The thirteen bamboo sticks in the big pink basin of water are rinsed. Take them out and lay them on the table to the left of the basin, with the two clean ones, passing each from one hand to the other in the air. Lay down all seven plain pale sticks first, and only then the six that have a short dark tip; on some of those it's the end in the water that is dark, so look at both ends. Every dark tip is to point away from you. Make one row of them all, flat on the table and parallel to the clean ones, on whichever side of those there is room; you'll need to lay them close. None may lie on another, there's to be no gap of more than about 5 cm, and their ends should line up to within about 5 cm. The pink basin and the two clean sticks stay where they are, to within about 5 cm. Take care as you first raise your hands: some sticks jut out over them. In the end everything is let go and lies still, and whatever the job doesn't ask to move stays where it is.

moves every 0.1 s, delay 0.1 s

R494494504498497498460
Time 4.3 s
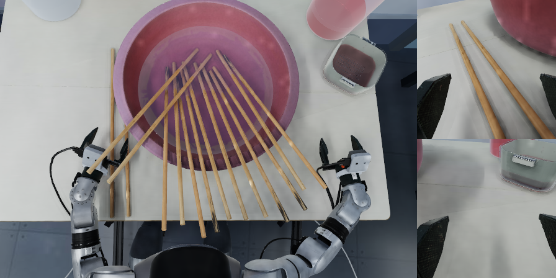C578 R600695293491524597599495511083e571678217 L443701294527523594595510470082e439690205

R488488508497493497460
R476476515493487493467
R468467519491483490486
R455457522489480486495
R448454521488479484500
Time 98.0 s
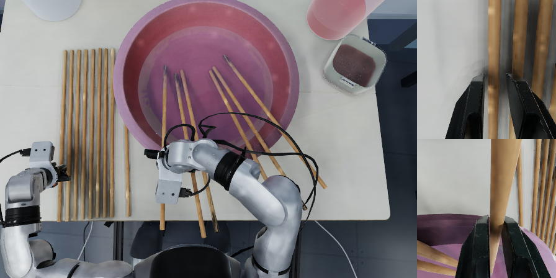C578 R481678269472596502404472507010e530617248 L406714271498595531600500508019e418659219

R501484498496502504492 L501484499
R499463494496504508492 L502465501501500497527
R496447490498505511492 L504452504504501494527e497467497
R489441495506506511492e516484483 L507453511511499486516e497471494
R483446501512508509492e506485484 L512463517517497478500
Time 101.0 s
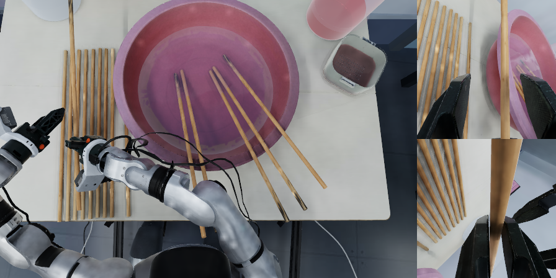C578 R430671283428556540434426486010e504635246 L422665298537544582571430505046e419654225

L505499500
L504499500
L504500500
L504500500
L504500500
L504500500
L504500500
L504499500
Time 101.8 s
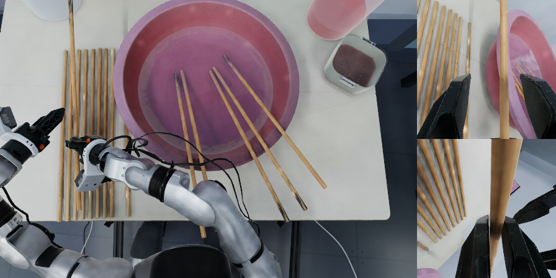C578 R430671283428556540434426486010e504635246 L422665298537544582571430505046e419654225

L504499500
L504499500
L509501505501502500500
L515502509501503501500
L520504516501503501500
L521505520502503501500
L519508521501503501500
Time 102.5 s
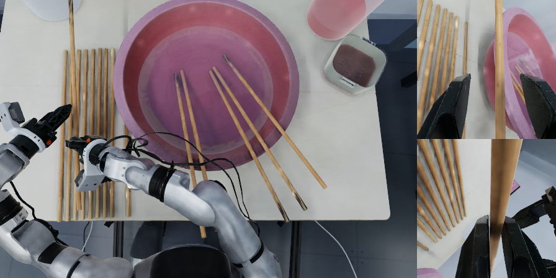C578 R430671283428556540434426486010e504635246 L426666301539543581572430503046e420655228

L515510520
L511508515
L508508510
L505503506500501500460
L505500503501501499460
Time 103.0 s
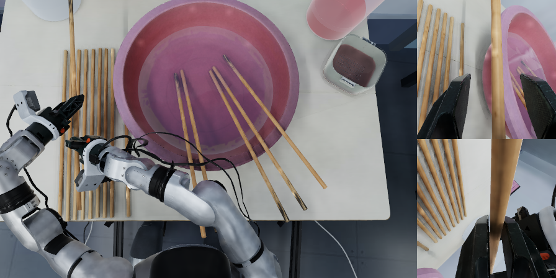C578 R430671283428556540434426486010e504635246 L430669307539544581573432502046e423657233

L505498502501501499468
L505498501501501499488
L503499501500501500493
L503499501500501500493
L503500501500501500493e503503504
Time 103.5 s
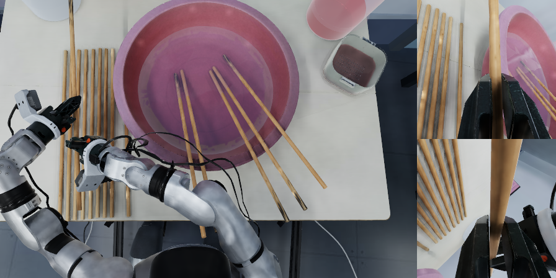C578 R430672283428556540434426486010e504635246 L431669308539544581573431502008e423657233

R500499500500499500528 L503500501
R500499500500499500528 L503499501
R500499500501500500521 L504499501
R500500501501500500505 L505497501
L506496501
